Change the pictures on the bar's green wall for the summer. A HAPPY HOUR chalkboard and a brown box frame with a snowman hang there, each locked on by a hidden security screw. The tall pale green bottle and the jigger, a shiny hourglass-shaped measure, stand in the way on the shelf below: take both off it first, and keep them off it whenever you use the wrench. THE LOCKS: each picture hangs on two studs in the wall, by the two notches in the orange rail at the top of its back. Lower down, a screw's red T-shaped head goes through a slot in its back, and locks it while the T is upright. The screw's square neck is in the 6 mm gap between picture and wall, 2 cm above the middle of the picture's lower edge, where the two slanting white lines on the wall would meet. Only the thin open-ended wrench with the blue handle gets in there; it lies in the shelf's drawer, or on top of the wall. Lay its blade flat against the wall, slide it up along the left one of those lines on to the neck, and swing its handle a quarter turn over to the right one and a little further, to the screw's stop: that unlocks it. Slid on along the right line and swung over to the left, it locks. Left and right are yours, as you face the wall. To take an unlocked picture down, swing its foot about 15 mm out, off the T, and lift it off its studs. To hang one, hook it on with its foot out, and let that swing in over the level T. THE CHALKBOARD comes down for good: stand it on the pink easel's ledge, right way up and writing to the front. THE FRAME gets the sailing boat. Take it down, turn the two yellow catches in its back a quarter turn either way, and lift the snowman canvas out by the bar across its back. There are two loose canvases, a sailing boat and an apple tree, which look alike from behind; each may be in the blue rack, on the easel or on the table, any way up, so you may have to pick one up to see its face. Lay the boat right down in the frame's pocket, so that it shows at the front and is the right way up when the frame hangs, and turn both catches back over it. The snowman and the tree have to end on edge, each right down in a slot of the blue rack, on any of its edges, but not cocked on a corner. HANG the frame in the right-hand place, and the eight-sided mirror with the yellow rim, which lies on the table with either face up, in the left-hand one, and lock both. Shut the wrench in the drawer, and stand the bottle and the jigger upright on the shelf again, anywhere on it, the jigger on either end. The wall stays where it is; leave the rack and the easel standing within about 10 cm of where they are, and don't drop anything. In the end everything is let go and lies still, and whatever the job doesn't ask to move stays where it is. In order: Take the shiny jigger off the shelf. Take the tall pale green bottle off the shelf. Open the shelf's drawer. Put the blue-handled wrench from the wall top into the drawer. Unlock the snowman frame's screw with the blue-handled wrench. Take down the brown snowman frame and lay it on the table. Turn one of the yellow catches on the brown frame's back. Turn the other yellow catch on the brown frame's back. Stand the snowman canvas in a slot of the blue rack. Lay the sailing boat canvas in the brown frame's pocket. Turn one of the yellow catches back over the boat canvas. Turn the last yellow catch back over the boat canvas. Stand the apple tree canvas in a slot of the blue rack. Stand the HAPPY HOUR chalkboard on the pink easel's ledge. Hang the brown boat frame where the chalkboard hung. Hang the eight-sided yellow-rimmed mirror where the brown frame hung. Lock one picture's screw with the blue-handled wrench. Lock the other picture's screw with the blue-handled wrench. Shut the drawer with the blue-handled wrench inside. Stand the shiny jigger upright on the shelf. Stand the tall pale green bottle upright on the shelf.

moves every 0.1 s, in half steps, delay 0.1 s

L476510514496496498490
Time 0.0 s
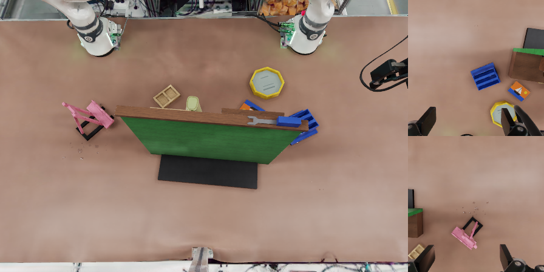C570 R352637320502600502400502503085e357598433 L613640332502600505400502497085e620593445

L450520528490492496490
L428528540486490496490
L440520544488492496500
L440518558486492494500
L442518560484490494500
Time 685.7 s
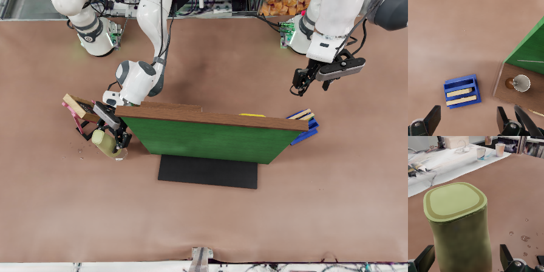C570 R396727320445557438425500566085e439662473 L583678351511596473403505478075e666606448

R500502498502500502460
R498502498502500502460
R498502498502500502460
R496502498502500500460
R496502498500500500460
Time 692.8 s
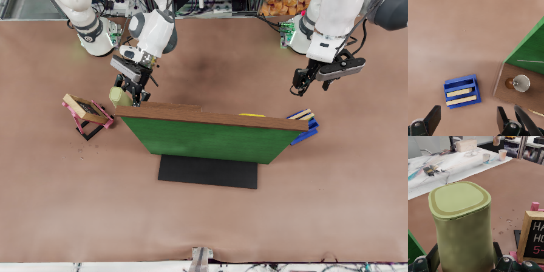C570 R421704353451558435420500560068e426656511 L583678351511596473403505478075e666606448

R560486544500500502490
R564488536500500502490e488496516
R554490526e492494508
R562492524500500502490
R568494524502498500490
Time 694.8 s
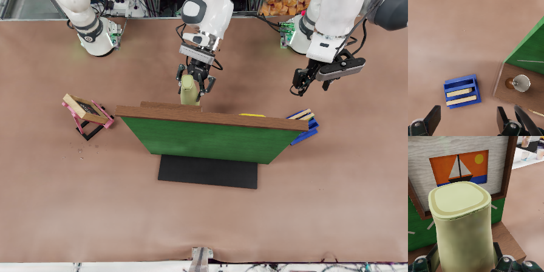C570 R482702359464557426410500543067e431658502 L583678351511596473403505478075e666606448

R578496486
R578498472502498498490
R576498460500496498490
R554494464
R544494458
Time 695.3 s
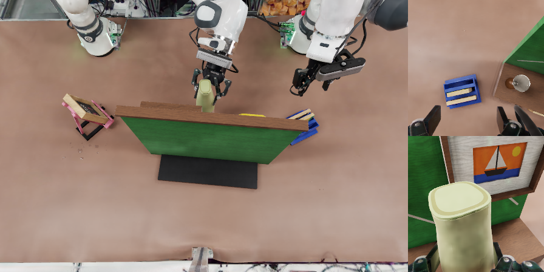C570 R495704355467558425408499539067e435660494 L583678351511596473403505478075e666606448

R540494456500500498490
R540496450e514494432
R540496444500498496490
R538494442
R536488446
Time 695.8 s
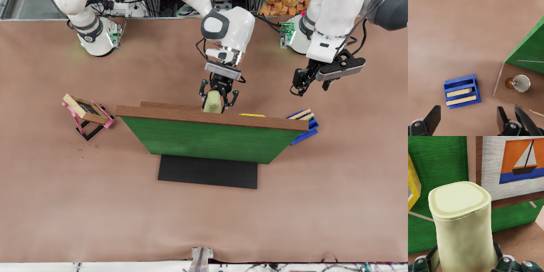C570 R501709345468558425407497537067e438662482 L583678351511596473403505478075e666606448

R534484454498498494490
R528478472
R520482486
R516486498
R514482502498502494490
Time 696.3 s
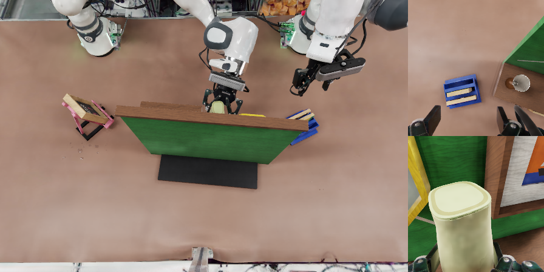C570 R504711339469558424407497536067e439664474 L583678351511596473403505478075e666606448

R512484500498502494490e498478494
R510490500498502492490e498478494
R510492500500502492490
R508494500502502490490
R508498500504502490490
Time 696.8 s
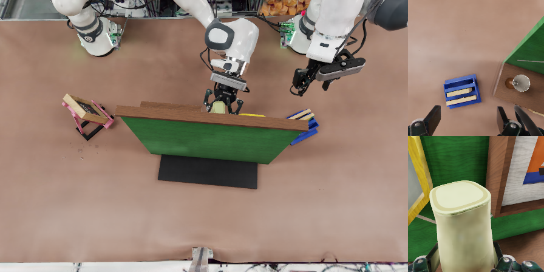C570 R505711339468555423407496536068e439665474 L583678351511596473403505478075e666606448

R508500500504502490490
R510502500504502490490
R510506500504502490490
R510508500504502490490
R508508500506502488490
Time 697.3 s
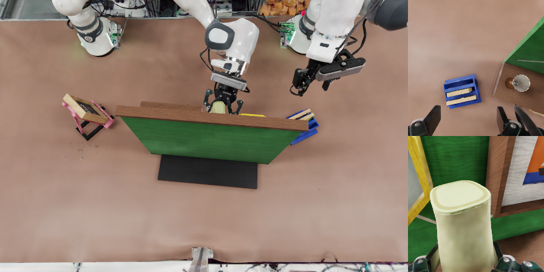C570 R505711339468554422407496536068e439665474 L583678351511596473403505478075e666606448

R508508500506502488490
R508508500506502488490
R510508500506502488490
R510508500506502488518
R510508500506502488518
R510508500506502488518
R510506502506502490514
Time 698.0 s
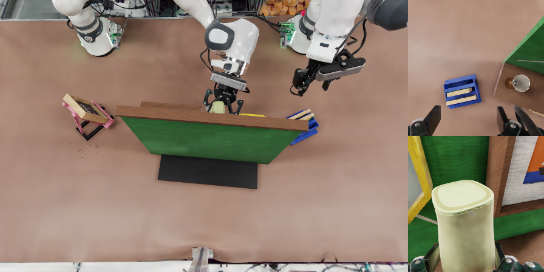C570 R504713339468555423407497536083e439665474 L583678351511596473403505478075e666606448

R510494502504500492500
R508484506504500494500
R506484508504500494500
R502488508
R500496506
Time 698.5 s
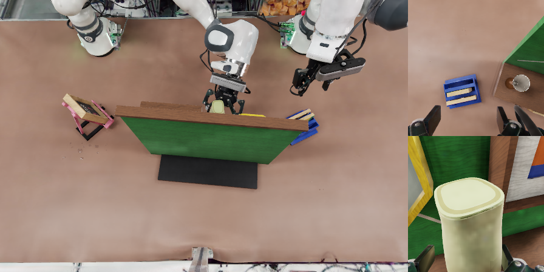C570 R506713338471557423407500536085e439664473 L583678351511596473403505478075e666606448

R496502504
R492506502
R492506500
R492504500
R492502500
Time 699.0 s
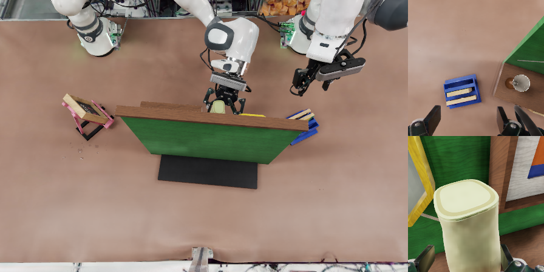C570 R506712339471559424407501536085e439662473 L583678351511596473403505478075e666606448

R494500500
R496498500
hold
hold
hold
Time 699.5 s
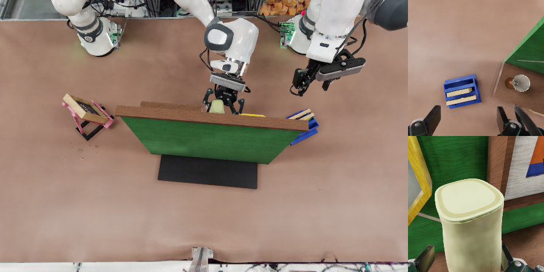C570 R506713339471559425407501536085e439662473 L583678351511596473403505478075e666606448

hold
R500496498
R500496498
R500496496
R500496496
R498496496
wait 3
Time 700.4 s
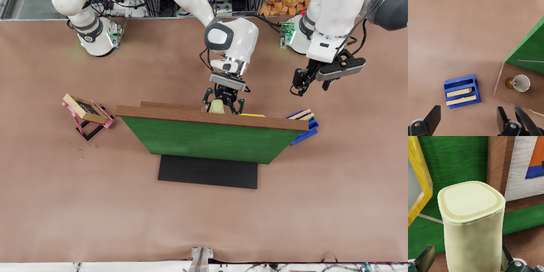C570 R506712339470558424407500536085e439662474 L583678351511596473403505478075e666606448

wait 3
R496500504
R494500508
R494494516
R496490522
R502480532
R508474540
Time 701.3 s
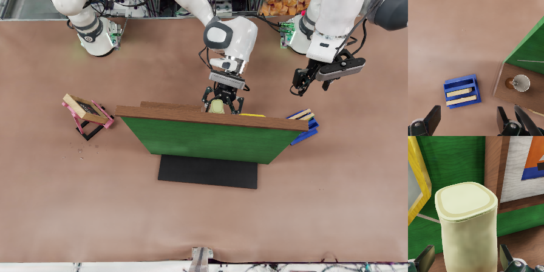C570 R505711341471556423407500536085e439662476 L583678351511596473403505478075e666606448

R510470548
R510470552
R514460568506504500500
R518450580508504500500
R523438594508504498500
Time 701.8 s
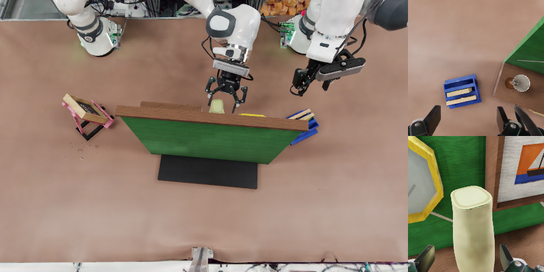C570 R509704350471555421406500534085e438660482 L583678351511596473403505478075e666606448

R525428604510504498500
R491426600516502496500
R457426594522500496500
R418446564528498496500
R392470541532496498500
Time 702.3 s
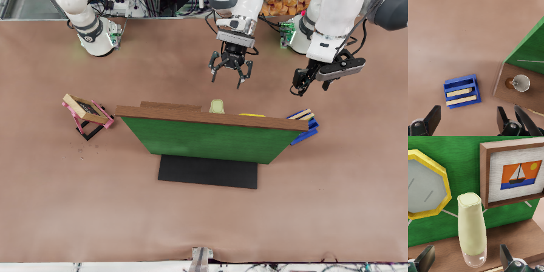C570 R509688366473557423406501533085e433653493 L583678351511596473403505478075e666606448

R384494525532496496500
R408510517528494496500
R412514517528494496500
R416514519528492496500
R410508519528492494500
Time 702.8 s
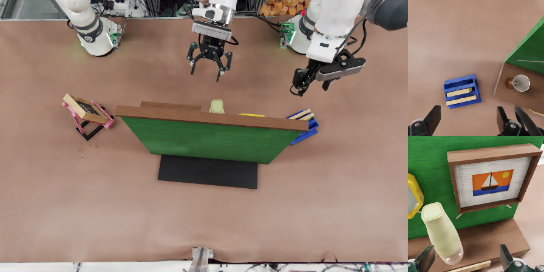C570 R492684367475565429405498532085e426640502 L583678351511596473403505478075e666606448

R428510520526492494500
R428514522528492494500
R428516524530490492500
R422512522530490492500
R438516522528490492500
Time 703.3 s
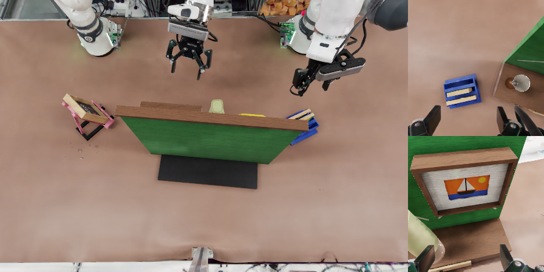C570 R476681367477572434404496529085e417631506 L583678351511596473403505478075e666606448

R438518524530490492500
R436518524530488492500
R430514522530488492500
R444516520528490492500
R454520522526490492500
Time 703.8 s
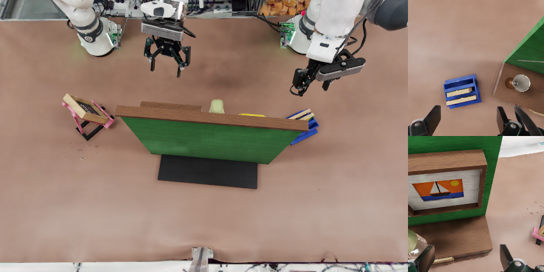C570 R459678368480579442403494525085e408621508 L583678351511596473403505478075e666606448

R468522520524490492500
R474520518522490492500
R482518516520492494500
R490518514518492494500
R496518514516494494500
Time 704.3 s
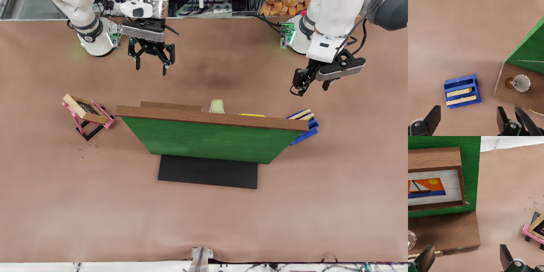C570 R448677369483583448403494522085e401615509 L583678351511596473403505478075e666606448

R500520514516494494500
R502520514516494494500
R504518514516494494500
R504518514516494494500
R508518514514494496500
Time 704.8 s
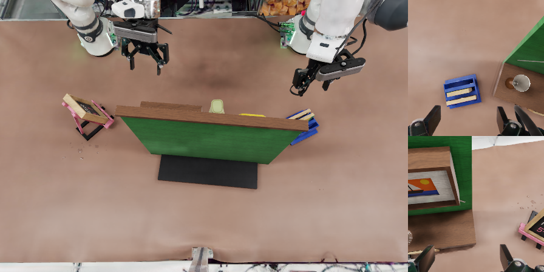C570 R444677369485585450402495521085e398613509 L583678351511596473403505478075e666606448

R514520514514494496500
R520522514512494496500
R522520514512496496500
R522520512512496496500
R522520512512496496500
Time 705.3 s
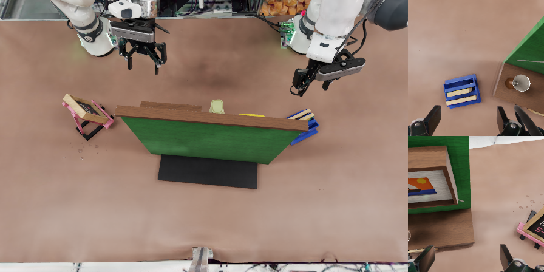C570 R443677370486586451402495520085e397612509 L583678351511596473403505478075e666606448

R520518510510496496500
R518514508508498498500
R514508504
R510500502
R506496498
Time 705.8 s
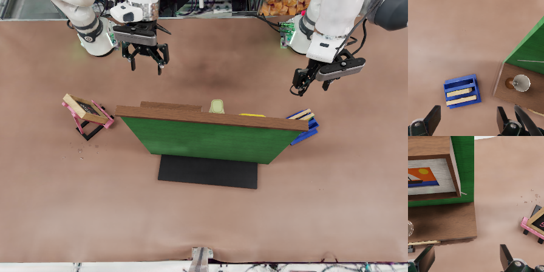C570 R445680372488588455402496517085e396611507 L583678351511596473403505478075e666606448

R502494496
R498496496
R496496494
R494498494
R496498496
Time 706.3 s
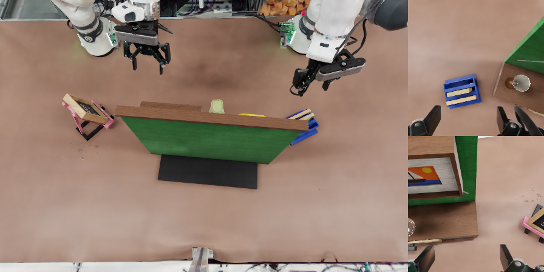C570 R446680371488589455402496517085e396610507 L583678351511596473403505478075e666606448

R496498498
hold
hold
hold
hold
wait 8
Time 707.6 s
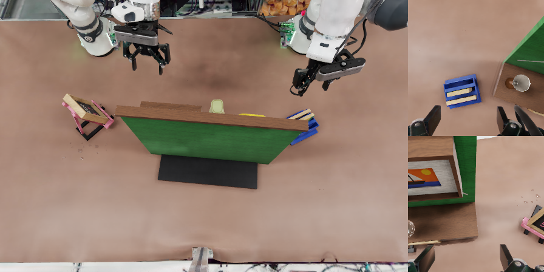C570 R446679371488588455402495518085e397611507 L583678351511596473403505478075e666606448

hold
hold
hold
hold
hold
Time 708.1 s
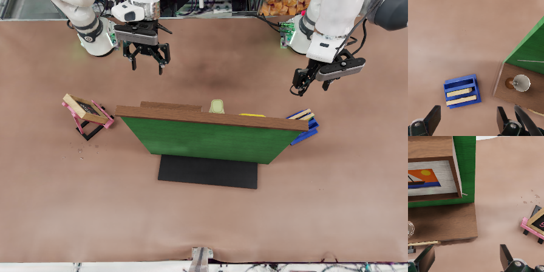C570 R445679371487588454402495518085e397611507 L583678351511596473403505478075e666606448

hold
hold
hold
hold
hold
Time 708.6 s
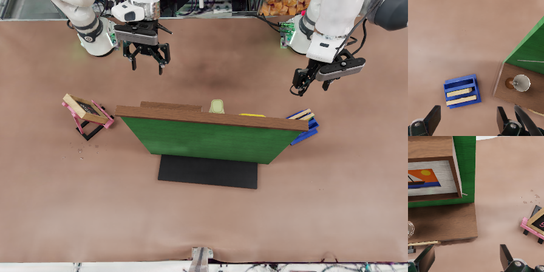C570 R445679371487588454402495518085e397611507 L583678351511596473403505478075e666606448

done
